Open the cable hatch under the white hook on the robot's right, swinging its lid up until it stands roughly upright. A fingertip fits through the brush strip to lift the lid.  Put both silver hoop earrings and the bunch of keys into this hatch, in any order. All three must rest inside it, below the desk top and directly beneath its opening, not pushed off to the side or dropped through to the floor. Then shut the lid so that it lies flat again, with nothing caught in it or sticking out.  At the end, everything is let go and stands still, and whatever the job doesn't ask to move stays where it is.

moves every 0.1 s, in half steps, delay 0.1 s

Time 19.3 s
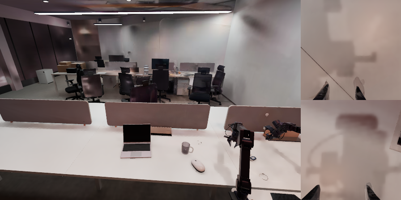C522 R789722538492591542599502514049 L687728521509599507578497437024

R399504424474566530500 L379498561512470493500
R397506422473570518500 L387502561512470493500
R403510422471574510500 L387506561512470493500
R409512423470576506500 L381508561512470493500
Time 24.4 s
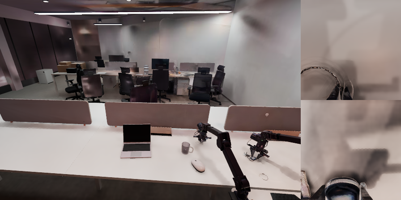C522 R735742497479597488536497407036 L633743552507596528598498481004

R498498500500500502490 L502504498
L502504498
R500498500 L502504498
R500498498 L502504498
L504506498
L502504498
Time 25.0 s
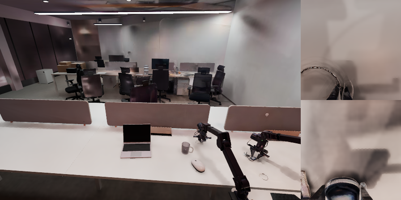C522 R735742497479597489536497407036 L633743552507596528598498481004

L502504498
L502504496
L502504498
L504504498
L504504498
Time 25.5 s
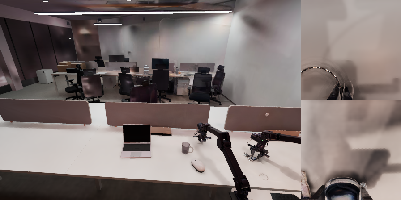C522 R735742497478597488536497407036 L633743552507596528598499481004

R500488502502500496490 L504494494
R500478502504500492490 L504484492
R502452502507500480490 L509460485
R506436500508500469490 L515436481
R524434505514498465490 L543426479508520502496
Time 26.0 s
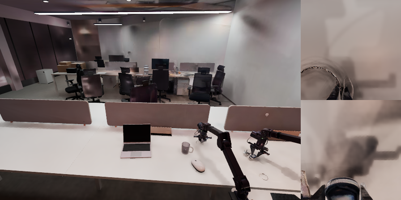C522 R733732499486599494537499407036 L634738549507596526598498481004

R545442511514496463490 L567432476516542501496
R581460539521486475490 L597452476524562501496
R610476560525476488490 L613464479528570500496
R619478583532470498490 L619468483532574500496
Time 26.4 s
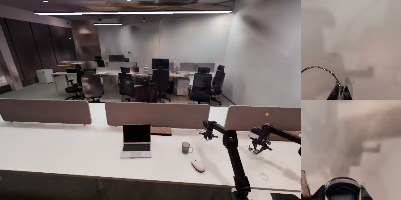C522 R745724502500600502544502410036 L650729543517593532587501451004

R618474597538466502490 L621468483532576500496
R614478593538464500490 L621470479532576500496
R607480588536462500490 L623470477532576500496
R607480588536462502490 L629472474532576498496
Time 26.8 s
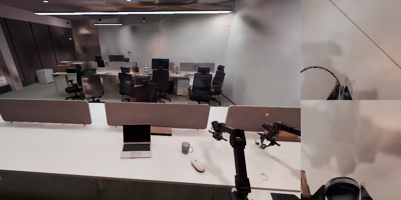C522 R769720519495597522559521422036 L673725538535587536555511418004

R607480588536462502490 L633476472532574498496
R607482588536462500490 L626480470536572498496
R607482588536464496490 L619482473542570495496
R607484588535468482490 L611480475546566493496
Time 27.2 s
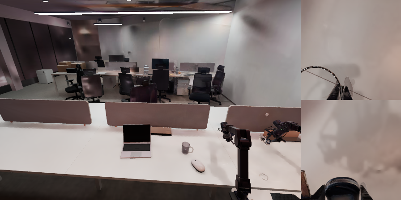C522 R792718534487591540572536441036 L698722532552579532514529405004

R608492590534470468490 L611480477548566493496
R610494590536472462490 L615482475548566491496
R616494589538474460490 L617484473548566491496
R618492591538476458490 L618488471548566491496
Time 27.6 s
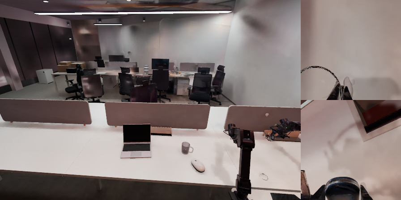C522 R812718549494583555587531462036 L719720527569567528479555419004

R624490593539478456490 L620496469546568491496
R622490591540476458490 L610496471544562491496
R618488591540476458490 L603492474542558491496
R607496584538476460490 L573492482532542494496
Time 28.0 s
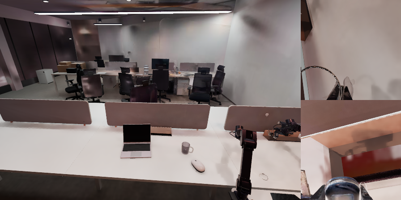C522 R836719565504570572597515480036 L740720522580559514455574450004

R597504578536478460490 L549494485520530495496
R559524555519484475490 L522496495510514497496
R526538532505492488490 L510498495504506498496
R501552518496494496490 L506498496
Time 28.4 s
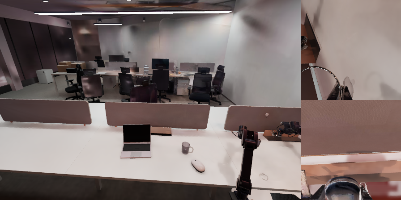C522 R851725574508561579599501489036 L746719520582557510451578461004

R495562512494496498490 L504498498
R496570508492498498490 L504498498
R500570508492500498490 L504498498
R502556508 L504498498
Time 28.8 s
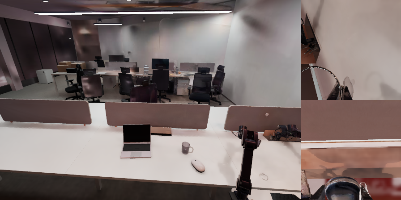C522 R850739575506566575600502491036 L746719520582557510451578462004

R502546508 L504498498
R505530512 L504498498
R505522514506500496490
R503514510
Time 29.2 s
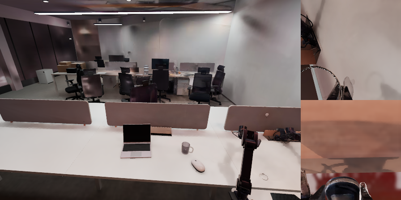C522 R850747574506568573600502491036 L746719520582556509451578462004

R503508510
R504502508
R502500506
R502500506504500498518
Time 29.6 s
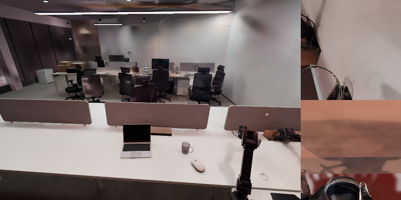C522 R850748575506567574600500492036 L746719520582556509451579462004

R502500506504500498518
R502502504502500500512
R502502504
hold
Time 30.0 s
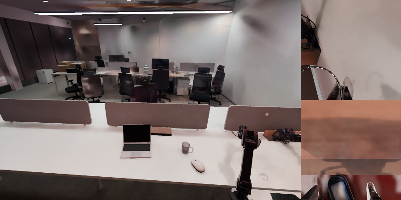C522 R849748575505567574600500492052 L746719520582556509451579462004

R500502504
R500504502
R500504504
R500502504
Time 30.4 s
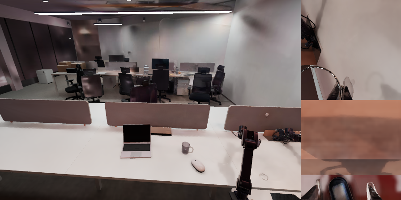C522 R849748575505567574600500492052 L746719520582556509451579462004

R500500504
R500502504
R500502504
R500500504
R500500504
R500500504
R500500504
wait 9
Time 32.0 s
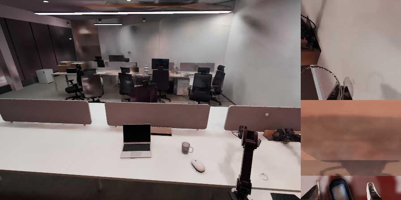C522 R849748576506566575600500492052 L746719520582556509451579462004

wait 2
R500492494
R499482490
R498460474
R498438462
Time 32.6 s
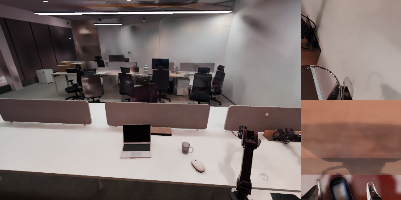C522 R848747573505568574600501492052 L746719520582556509451579462004

R495414458
R491404458506500498500
R461412454502492504500
R435422450497484510500
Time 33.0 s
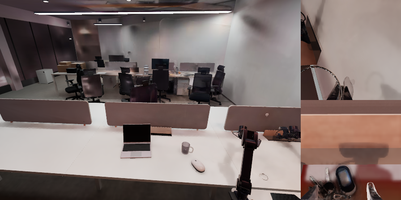C522 R846732565504567574600501493052 L746719520582556509451579462004

R408434443493478518491
R384446441489474521491
R374452441489472523489
R374452439487474523493
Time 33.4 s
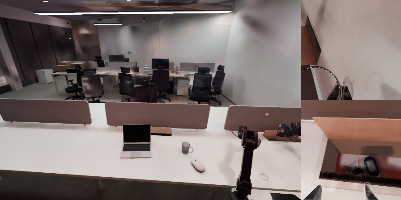C522 R830721556488569571599512505043 L746719520582556509451579462004

R372454436487474525491
R368458430487474525494
R370468432485474523495
R376474435483476523500
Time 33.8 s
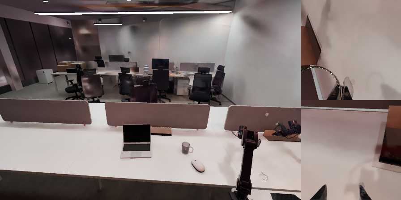C522 R802711544464570562593529522032 L746719520582556509451579462004

R382480437481476523500
R386482437479476521500
R384484435479476521500
R382484433479476521500
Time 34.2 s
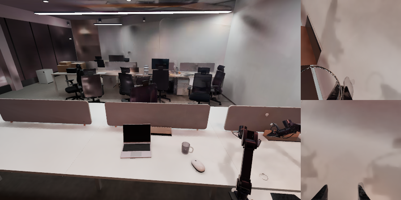C522 R780708534446570547584544531031 L746719520582556509451579462004

R388486437481478521500
R396490440483480519500
R427494454487486515500
R452492467491492511500
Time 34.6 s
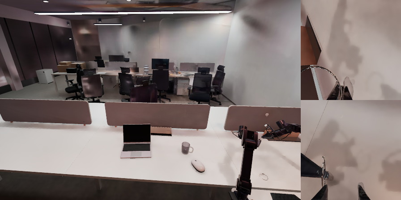C522 R760707524433567533574556537031 L746719520582556509451579462004

R479494481494496506500
R495494490
R500494494
R500494494
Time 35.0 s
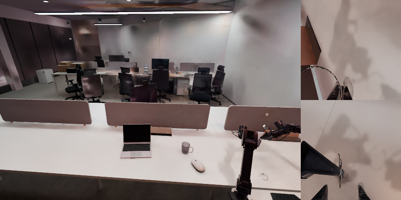C522 R757706522431566531572558537031 L746719520582556509451579462004

R500496494
R500496494
R500496494
R500494494
R500494494
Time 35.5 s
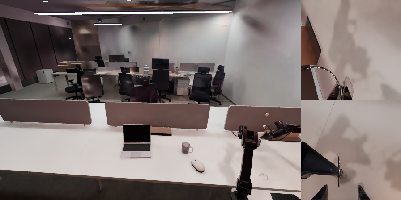C522 R758706523431566531572559536031 L746719520582556509451579462004

R500496494
R500496494
R500496494
R500496494
R500496494
R500498496
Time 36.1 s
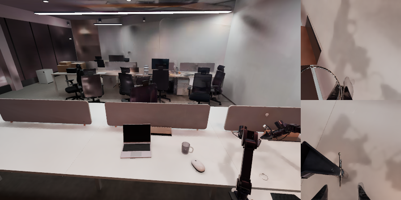C522 R757705522431565531572559537031 L746719520582556509451579462004

hold
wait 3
R496504500
R492506500
R482516505
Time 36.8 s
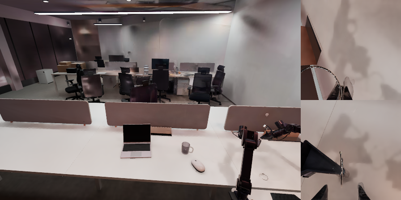C522 R757706522431566530572559536031 L746719520582556509451579462004

R472522508
R471528512
R473532514
R481526513
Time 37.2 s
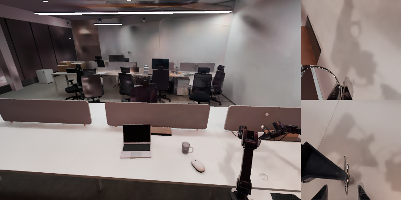C522 R752708522430565529571560537031 L746719520582556509451579462004

R487520511
R494514508500502496470
R500510506500502496469
R500508504500502498484
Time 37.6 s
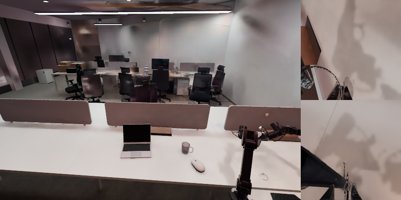C522 R750711523431566530572559536009 L746719520583556509451579462004

R494502500
R494502500
R494502500
R494502500
R494502500
R494502500
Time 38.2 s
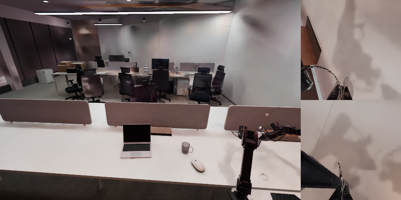C522 R751711524432566530573559535001 L746719520583556509451579462004

R494502500
R494500500
R496500498
hold
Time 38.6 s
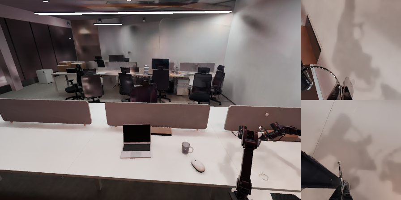C522 R751712524431566531572559535001 L746719520582556509451578462004

R496500498
R496500498
R496500498
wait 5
L502500498500502500514
L502500498500502500512
L502500498500502500508
R514504505
R514504507 L496500504
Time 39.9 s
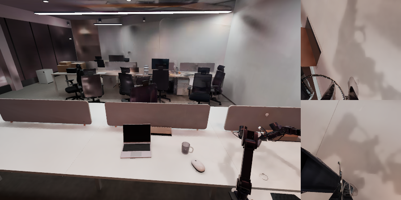C522 R748711523430565529571560537001 L747719519583556508451578462015

R512504505 L496502504
R510504503 L486498503
R510504503 L480492501
R510504505 L462480494
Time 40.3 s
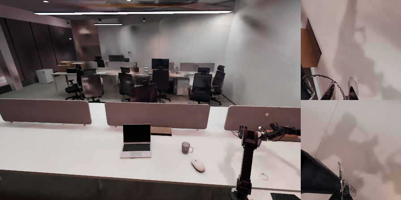C522 R749711523430565529571560537001 L746719519583555507451578462015

R510502505 L447468487
R518496501 L446470469489486511500
R526488496 L449482453473476522500
R546474495 L458500434458466533500
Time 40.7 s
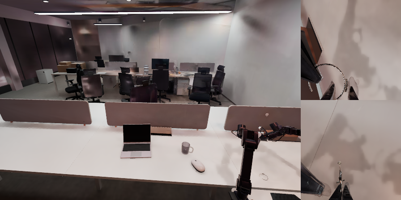C522 R749711523430565529571560537001 L739713514581558508450575457015

R564460494502504496500 L463512424450460539500
R597468520509512487500 L463520418446456541505
R617480545517520481500 L459522416447454543505
R630496564519526477500 L456530408447454543500
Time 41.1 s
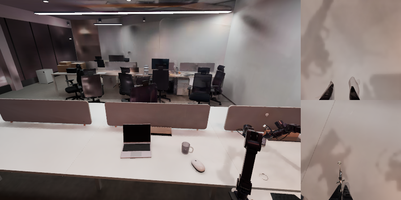C522 R764706526434566535575556535001 L734713497563577502451542424019

R635502572521526475500 L454536401449454543500
R633508574521526475500 L454540407463448548500
R635514576519526475500 L457540416479444553500
R635514576519526475500 L459540420489442557500
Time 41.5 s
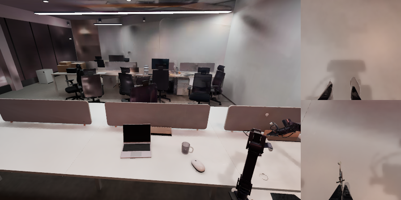C522 R788707540450569553587541529001 L729719477540592495468509406019

R633518574519528475500 L455544421491440557500
R633522574516530473500 L454544427493444555500
R633524574514530473500 L456542433495448550500
R633528572514530473500 L463532454498460538500
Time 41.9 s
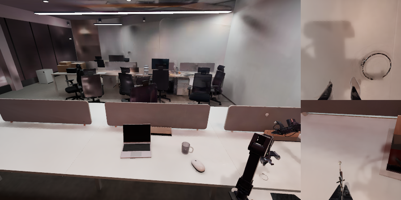C522 R811712554469568566595526518001 L724727461511599497498497400019

R632530570514532473500 L468524470500472528500
R634532568512532473500 L476512493503484518500
R638532568512532473500 L480508503505492512500
R624540559511530475500 L483504509505496510500
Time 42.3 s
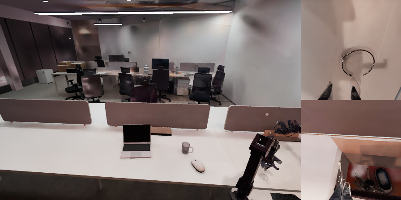C522 R833720568491565575599511503001 L722729456502600496510496401019

R607546550509528477500 L485504509504500508500
R572552530501520486500 L484504507504500508500
R543554515496512492500 L485502509504500508500
R522558507494506496500 L485502509504500508500
